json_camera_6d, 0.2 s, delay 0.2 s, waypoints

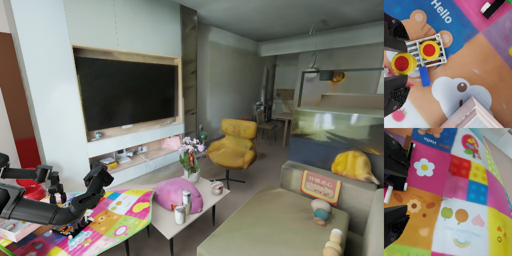R -687 481 1292, -20 72 67, 95 31 -5, 46. L -1097 624 1469, 0 98 22, -88 11 -46, 35. Camera 1021, 0 -97 -24
{"right": {"position": [-0.687, 0.481, 1.292], "rotation": [0.243, -0.621, 0.745, 0.949, 0.312, -0.049], "gripper": 0.046}, "left": {"position": [-1.097, 0.624, 1.469], "rotation": [0.475, 0.188, -0.860, -0.880, 0.106, -0.463], "gripper": 0.035}}

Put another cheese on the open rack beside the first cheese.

{"right": {"position": [-0.686, 0.481, 1.293], "rotation": [0.242, -0.627, 0.740, 0.948, 0.316, -0.042], "gripper": 0.047}, "left": {"position": [-1.093, 0.634, 1.482], "rotation": [0.457, 0.211, -0.864, -0.889, 0.106, -0.445], "gripper": 0.000}}
